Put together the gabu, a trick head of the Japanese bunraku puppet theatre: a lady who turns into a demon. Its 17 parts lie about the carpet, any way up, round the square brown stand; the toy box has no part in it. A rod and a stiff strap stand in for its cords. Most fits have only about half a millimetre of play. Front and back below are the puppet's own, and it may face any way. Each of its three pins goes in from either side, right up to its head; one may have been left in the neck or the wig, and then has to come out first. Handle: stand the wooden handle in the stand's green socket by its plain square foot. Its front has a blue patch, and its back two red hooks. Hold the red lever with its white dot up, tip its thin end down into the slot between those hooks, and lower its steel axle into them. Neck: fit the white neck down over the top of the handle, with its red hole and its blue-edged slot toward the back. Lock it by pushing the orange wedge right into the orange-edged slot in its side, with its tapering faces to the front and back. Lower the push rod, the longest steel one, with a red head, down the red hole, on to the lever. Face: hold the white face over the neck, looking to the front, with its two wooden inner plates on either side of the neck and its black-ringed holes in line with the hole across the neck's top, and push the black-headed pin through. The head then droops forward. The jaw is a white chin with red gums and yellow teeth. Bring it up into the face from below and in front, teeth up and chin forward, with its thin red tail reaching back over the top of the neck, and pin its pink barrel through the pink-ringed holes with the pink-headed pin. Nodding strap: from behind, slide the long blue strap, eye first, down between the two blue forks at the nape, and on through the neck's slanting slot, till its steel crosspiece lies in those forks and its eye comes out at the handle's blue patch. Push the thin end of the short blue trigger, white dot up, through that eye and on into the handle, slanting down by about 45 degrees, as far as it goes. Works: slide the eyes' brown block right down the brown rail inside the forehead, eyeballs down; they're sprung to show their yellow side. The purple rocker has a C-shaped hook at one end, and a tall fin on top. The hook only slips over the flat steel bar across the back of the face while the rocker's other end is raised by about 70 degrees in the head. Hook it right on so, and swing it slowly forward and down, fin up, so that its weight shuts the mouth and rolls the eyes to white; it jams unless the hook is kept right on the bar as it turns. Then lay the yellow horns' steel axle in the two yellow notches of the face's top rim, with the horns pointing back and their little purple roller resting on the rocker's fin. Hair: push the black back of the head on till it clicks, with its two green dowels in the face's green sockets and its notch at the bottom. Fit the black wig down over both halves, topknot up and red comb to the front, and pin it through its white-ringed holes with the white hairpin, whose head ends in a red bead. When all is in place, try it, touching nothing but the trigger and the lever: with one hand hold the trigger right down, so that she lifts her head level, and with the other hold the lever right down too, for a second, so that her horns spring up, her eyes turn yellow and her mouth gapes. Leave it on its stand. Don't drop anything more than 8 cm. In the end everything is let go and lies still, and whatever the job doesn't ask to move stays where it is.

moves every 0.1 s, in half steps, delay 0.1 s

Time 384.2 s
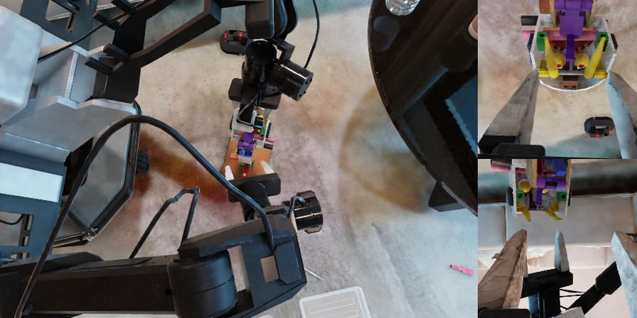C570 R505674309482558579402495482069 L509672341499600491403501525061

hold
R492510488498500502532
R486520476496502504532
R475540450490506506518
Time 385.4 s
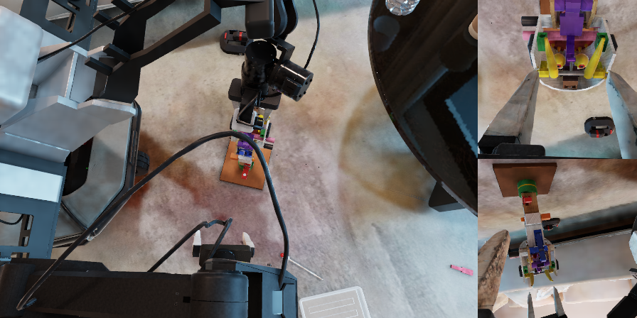C570 R489699268489576564402482505101 L509672340499600491403501525061

R441546379476524508500
R439540377476524508500
R437536377476524506500
R437534377474524504500
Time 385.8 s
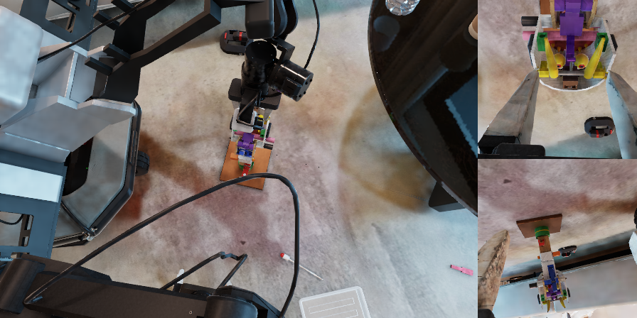C570 R479708243496586552405481523101 L509672340499600491403501525061

R433530379474524504500
R431524381474524504500
R429522379474524502500
R427522379474524502500
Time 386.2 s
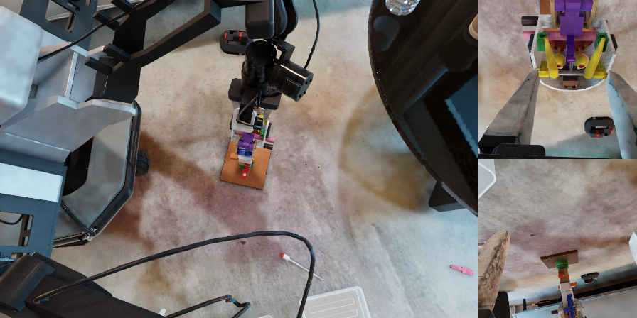C570 R467713219502594535410487541101 L509672340499600491403501525061

R425522377472524502500
R423522381472522500500
R421522383472520498500
R425530401476516500500
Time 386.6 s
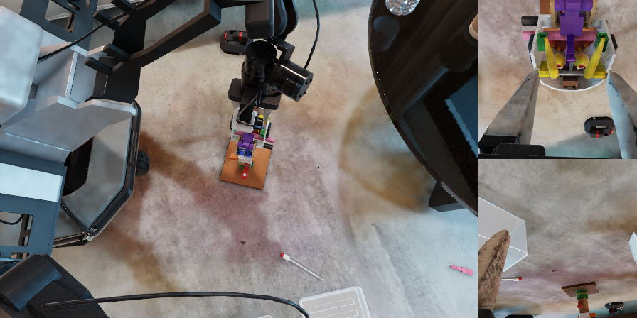C570 R453717195507598517416497555101 L509672340499600491403501525061

R433540415480512500500
R466550456490506500500
R488554490
R502542508
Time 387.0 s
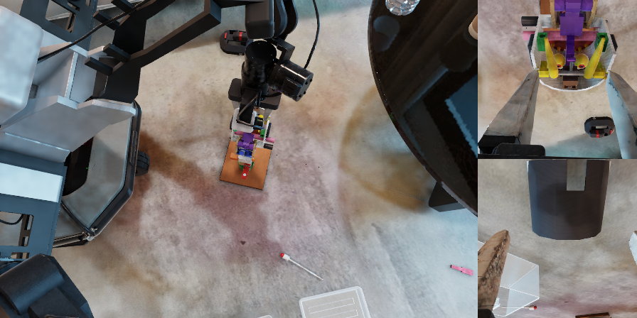C570 R444726184507599507420501560101 L509672340499600491403501525061

R506530508
R502518502
R500514504
R500508504
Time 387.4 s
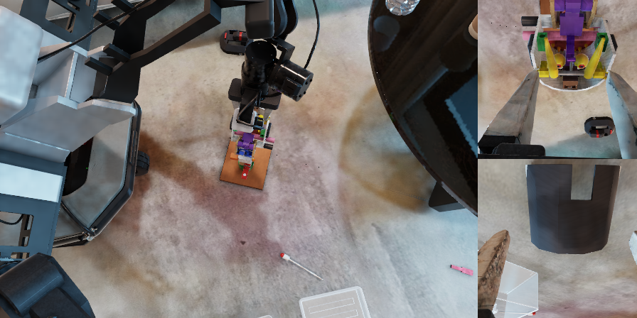C570 R445729185508599507419502559101 L509672340499600491403501525061

R500506504
R500504502
hold
R500502502
R500502504
R500502502
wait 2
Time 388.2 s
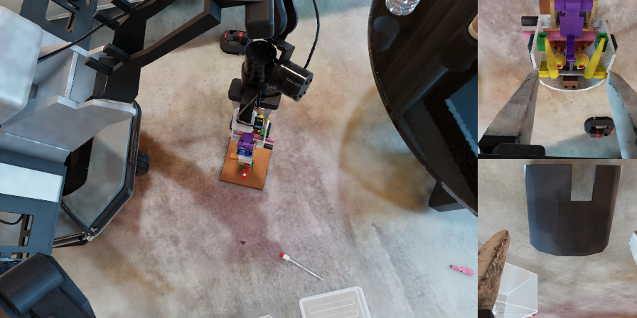C570 R445730185508599507419502559101 L509672340499600491403501525061

hold
R500514502
R502528506502502500500
R502540508
R504544506
R504534504
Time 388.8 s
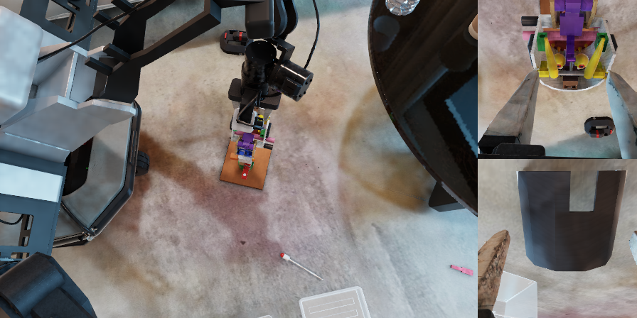C570 R446737186507599508420501560101 L509672340499600491403501525061

R502524504
R502514500
R502508500
R502504500500498500460
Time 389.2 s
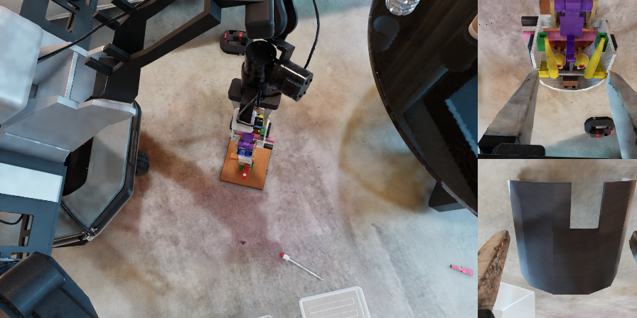C570 R446740186507599508420501560101 L509672340499600491403501525061

R502500498500500500460
R500500498500500500460
R500500498500500500460
R500500500500500500460
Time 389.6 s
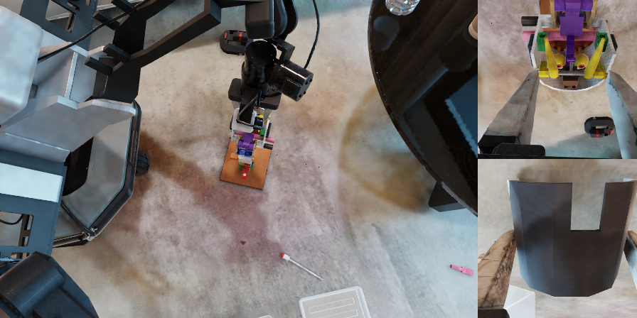C570 R446740186507599508420501560088 L509672340499600491403501525061

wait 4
R500484500
R500468500
R510450528504498500490
R525438552508496500490
R541440588512494500490
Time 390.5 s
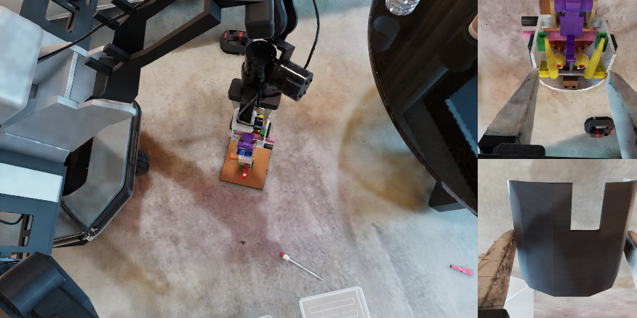C570 R447733191506599510419499559088 L509672340499600491403501525061

R551448611516492500490
R555454629520490498490
R555458629520490498490
R553460631520488496490
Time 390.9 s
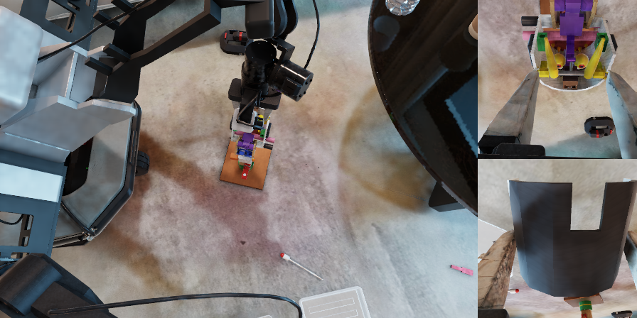C570 R458724213507597523416493554088 L509672340499600491403501525061

R555462629520486494490
R555464631522484494490
R557464629522484492490
R557464629522484490490
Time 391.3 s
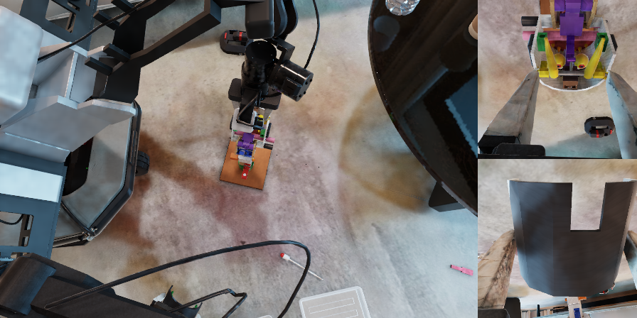C570 R469718238508593537411490544088 L509672340499600491403501525061

R555464629522486490490
R559462629524486488490
R561460629524486486490
R559458625524488486490
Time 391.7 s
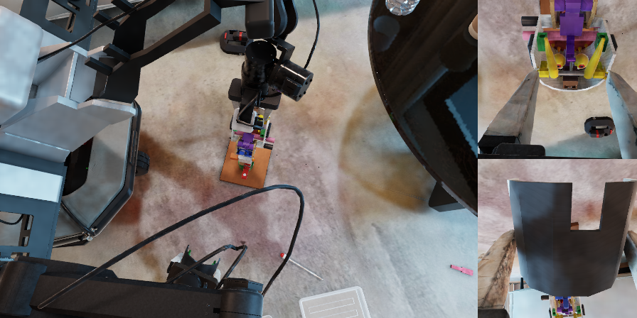C570 R480711263511585551407491535088 L509672340499600491403501525061

R559454627524490484490
R555448623524492484490
R555440625526492484490
R553434621526492486490
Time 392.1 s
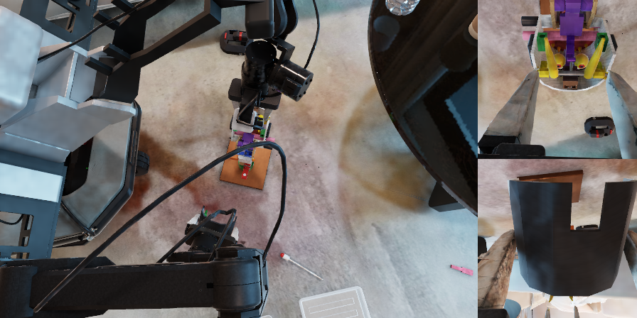C570 R491702287516575565404495529088 L509672340499600491403501525061

R551430619526494486490
R549426613524496486490
R543424612524496488490
R535436596520496490490
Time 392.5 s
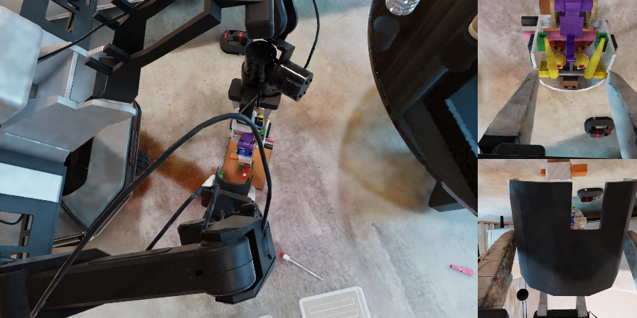C570 R500689310519562576403499525088 L509672340499600491403501525061

R529450580516496492490
R517480560508498496490
R513500550
R504510536
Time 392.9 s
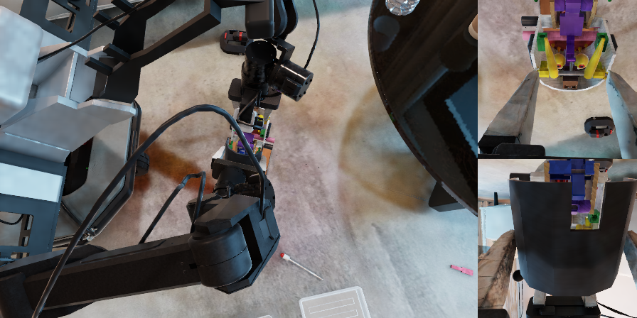C570 R505683321521556580403502524088 L509672340499600491403501525061

R498510526
R500504516
R502500512
R498500506
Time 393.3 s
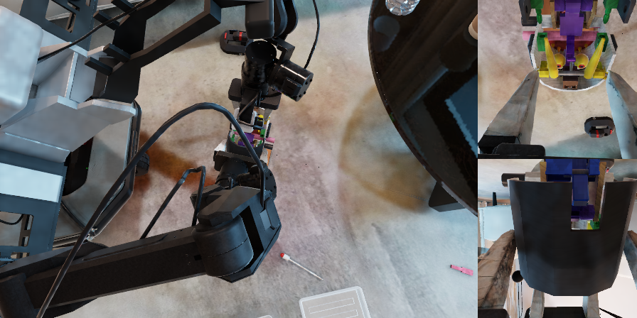C570 R506685326521556580403502524088 L509672340499600491403501525061

hold
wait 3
R500502508
R502504514
R502504514
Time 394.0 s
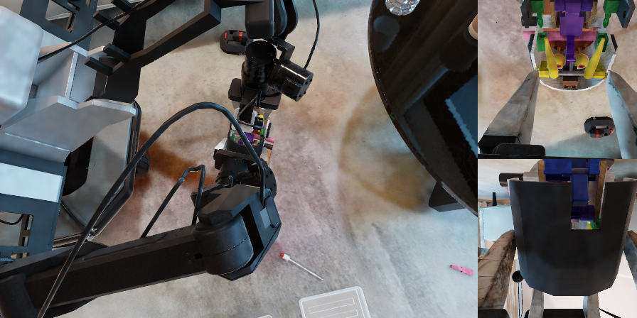C570 R506685327521556580403501524088 L509672340499600491403501525061

R502502510
R502502504
hold
hold
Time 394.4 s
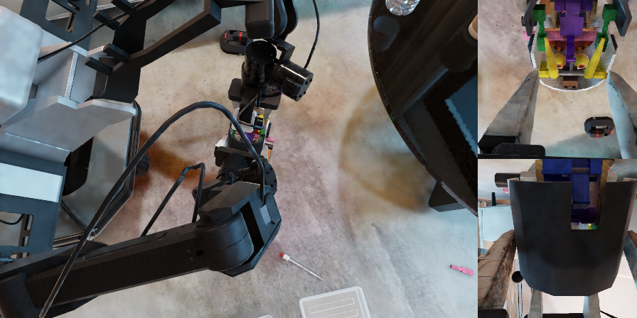C570 R506686329521556581403501524088 L509672340499600491403501525061

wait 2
R502502504
R502502506
R502502506
R502502506
R502502508
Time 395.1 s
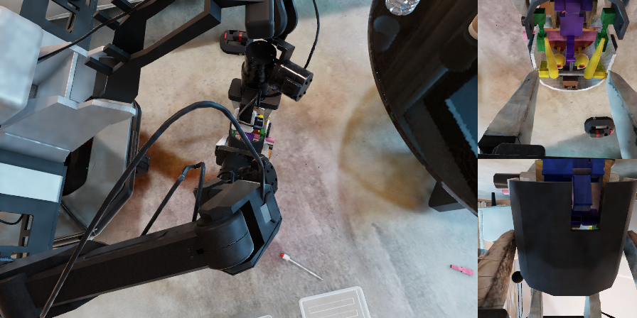C570 R506686330521556581403501524088 L509672340499600491403501525061

R502504510
R500502508
hold
hold
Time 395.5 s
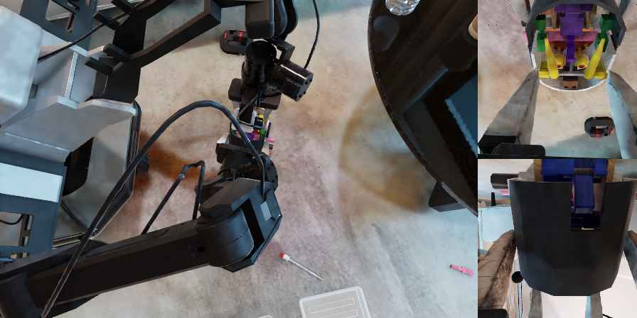C570 R507686331521556581403501524088 L509672340499600491403501525061

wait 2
R502502504
R502504508
R502504512
R502504510
